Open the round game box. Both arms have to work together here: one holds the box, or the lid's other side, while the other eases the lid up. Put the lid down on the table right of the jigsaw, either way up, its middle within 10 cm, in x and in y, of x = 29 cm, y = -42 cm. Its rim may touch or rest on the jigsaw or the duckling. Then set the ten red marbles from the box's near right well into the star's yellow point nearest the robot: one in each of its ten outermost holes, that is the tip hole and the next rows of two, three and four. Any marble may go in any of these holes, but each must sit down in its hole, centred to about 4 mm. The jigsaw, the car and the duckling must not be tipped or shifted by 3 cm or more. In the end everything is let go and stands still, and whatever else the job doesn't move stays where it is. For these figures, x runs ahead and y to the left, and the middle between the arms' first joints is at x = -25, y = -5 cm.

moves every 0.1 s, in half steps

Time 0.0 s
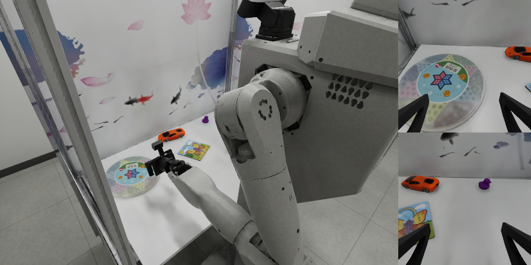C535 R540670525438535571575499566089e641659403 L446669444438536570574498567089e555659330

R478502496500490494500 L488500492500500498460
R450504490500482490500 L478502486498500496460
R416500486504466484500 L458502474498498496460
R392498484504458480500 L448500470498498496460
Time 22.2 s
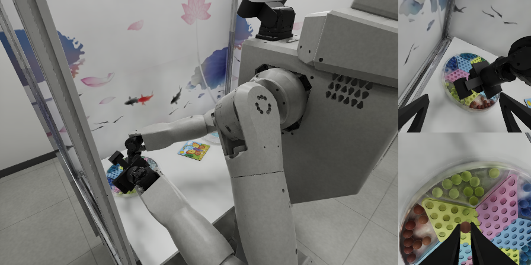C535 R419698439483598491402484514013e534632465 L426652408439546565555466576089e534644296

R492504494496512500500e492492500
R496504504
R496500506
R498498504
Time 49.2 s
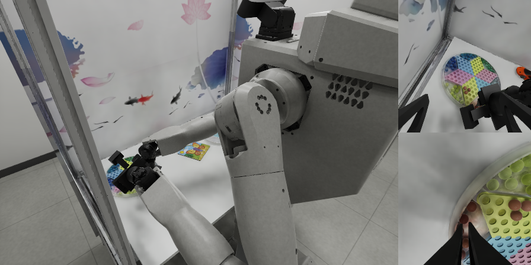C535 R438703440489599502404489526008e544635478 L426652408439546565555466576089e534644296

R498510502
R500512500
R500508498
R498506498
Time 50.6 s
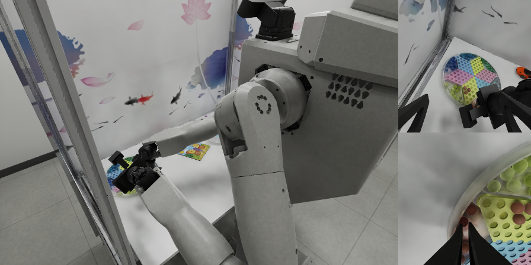C535 R438705440489599502404489525008e544636476 L426652408439546565555466576089e534644296

R498508496
R492506504
R488508514
R492506516
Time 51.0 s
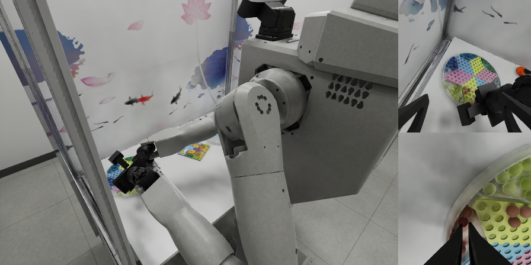C535 R436705439490599502404489524008e543636475 L426652408439546565555466576089e534644296

R494504510
R500494508
R500484508
R500470506500482502511
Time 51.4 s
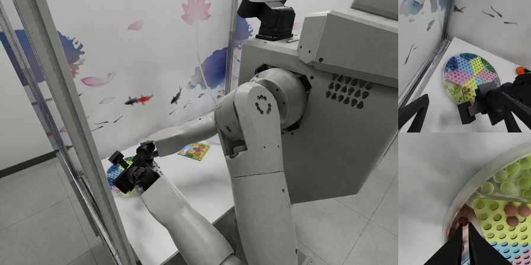C535 R436704440490599501403490523010e542635476 L426652408439546565555466576089e534644296

R500458504500462504511
R496466506500454504507
R496484508502454504500
R498496506502454504500
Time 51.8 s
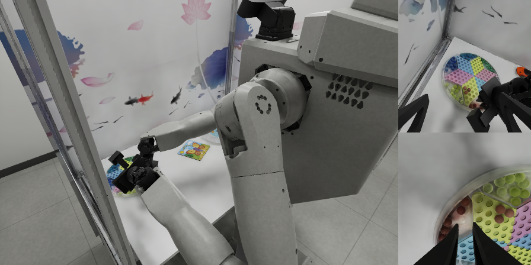C535 R435699440487599498401487491018e542631481 L426652408439546565555466576089e534644296

R500500504500456502500
R498498504500456502500
R494494504500454504500
R494500504500474502500
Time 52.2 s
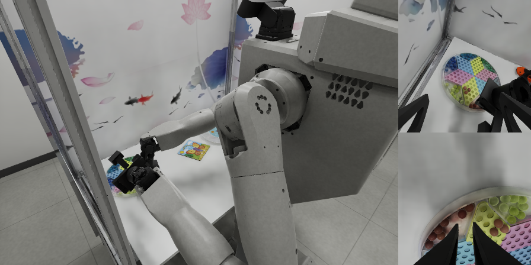C535 R436700439487599493409486461018e542629484 L426652408439546565555466576089e534644296

R496512504500494500500
R498514502
R502512496e506514488
R502506496e506512492
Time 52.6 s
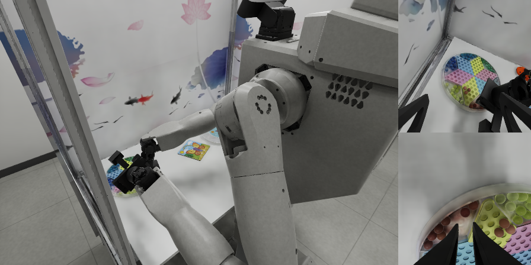C535 R436703441488599494409486461018e542629483 L426652408439546565555466576089e534644296

R502504494
hold
hold
hold
R504490506500510500491
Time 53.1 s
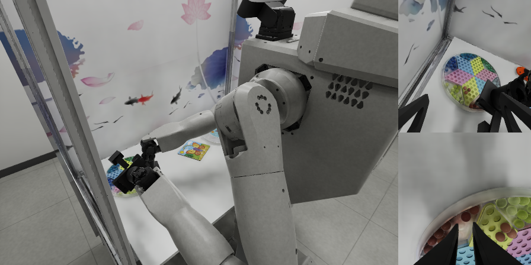C535 R436703440488599494409486462016e543631483 L426652408439546565555466576089e534644296

R508482510500520500491
R516480518500538500500
R524486526500550498500
R532500536500554496500
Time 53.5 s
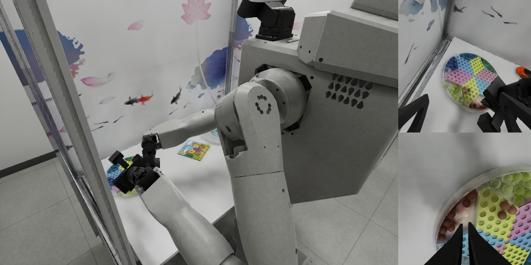C535 R438698444487599498402486489007e545632484 L426652408439546565555466576089e534644296

R532508534500554496500
R524510524500542498500
R518510514500528498500
R510514500500514498500
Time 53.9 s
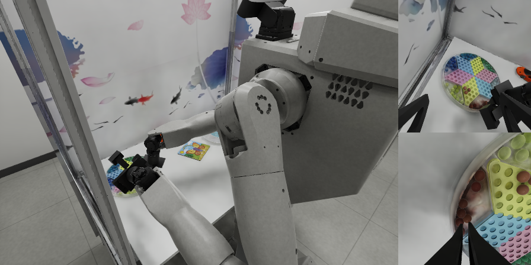C535 R442700449488599501402488515007e549635485 L426652408439546565555466576089e534644296

R504518494
R502520492
R502522494
R500518494
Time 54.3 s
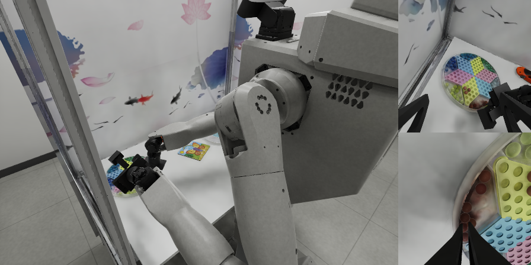C535 R443703449489599501402489517007e550636484 L426652408439546565555466576089e534644296

R500514494
R500512498
R502510498
R502506498
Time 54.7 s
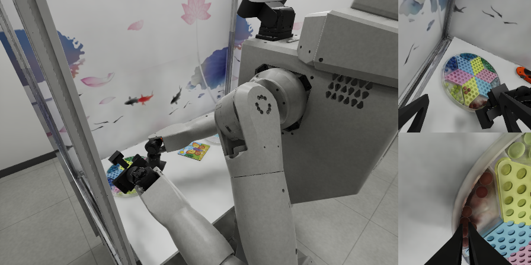C535 R443705449489599501402489517007e550637483 L426652408439546565555466576089e534644296

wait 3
R500504498
R498508498498500502500
R490508498
R488506498
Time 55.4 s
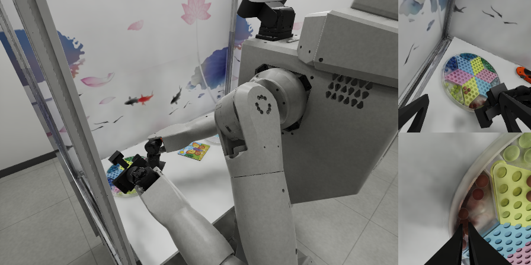C535 R441705448488599501402488517007e549637482 L426652408439546565555466576089e534644296

R486506496
R488506496
R490506494
R490506494
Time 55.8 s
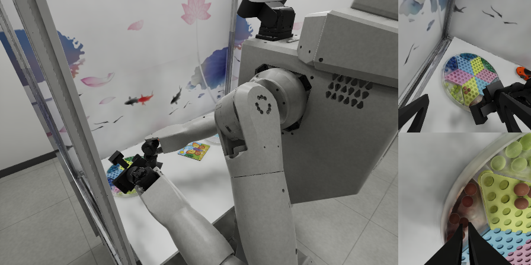C535 R438705447487599501402487517007e547637480 L426652408439546565555466576089e534644296

R488504494
R488506496
R490506498
R494504498
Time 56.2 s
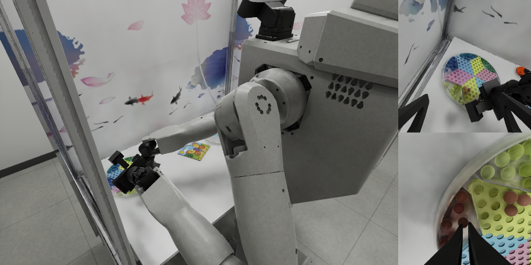C535 R435705445487599501402487516007e544636477 L426652408439546565555466576089e534644296

R500494498
R504486500
R502472506500510498512
R500462508500520496512
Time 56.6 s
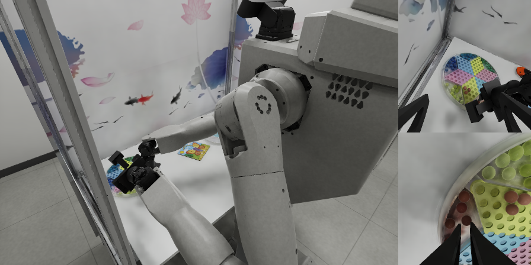C535 R436703444489599501403489520015e544636477 L426652408439546565555466576089e534644296

R494478506500514500507
R492498500
R498510498
R502512496
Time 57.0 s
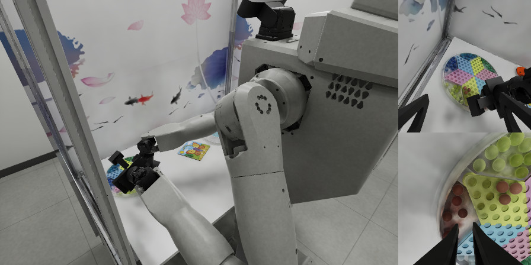C535 R436702446489599502404489525018e544635478 L426652408439546565555466576089e534644296

R502508500
hold
hold
hold
R500500500500484500500
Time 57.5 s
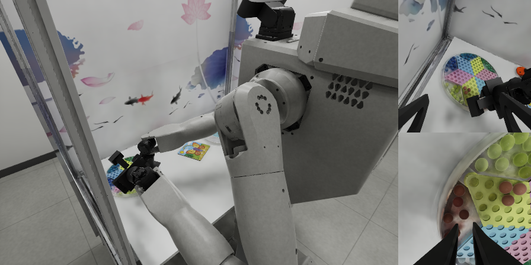C535 R436703445489599501403489523018e544635478 L426652408439546565555466576089e534644296

R500500502502470502500
R500508496502476502500
R496508494500488502500
R498514492
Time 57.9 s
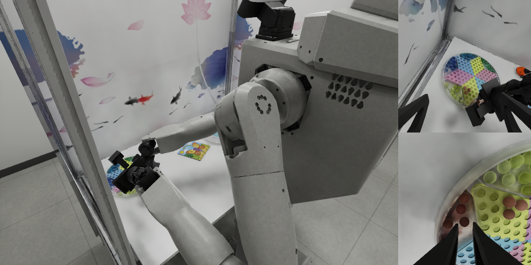C535 R435704444488599500401488510018e544635478 L426652408439546565555466576089e534644296

R500518496500496500500
R502516500
R502514496
R500508498
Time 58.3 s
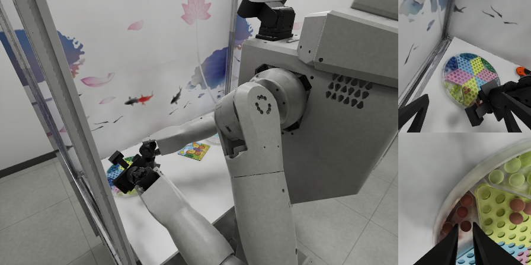C535 R436707444488599500401488508018e544636477 L426652408439546565555466576089e534644296

R500504500
R500502500500500500492
R500502500500500500492
R502500506500502498495
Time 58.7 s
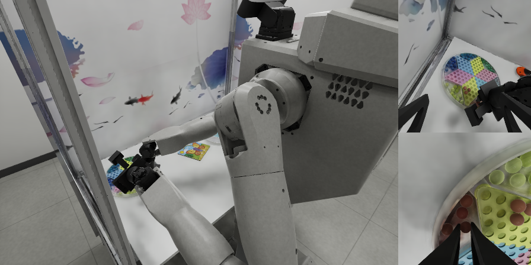C535 R436707444488599500401488508013e544636477 L426652408439546565555466576089e534644296

R504498512
R502490512
R502482508
R500474502500502500500
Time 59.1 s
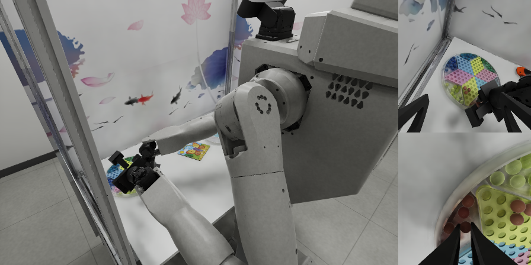C535 R436706444488599500401488508013e544635478 L426652408439546565555466576089e534644296

R496468504
R490462496500504502500
R482456488498504502500
R472462474494504502500e474480492
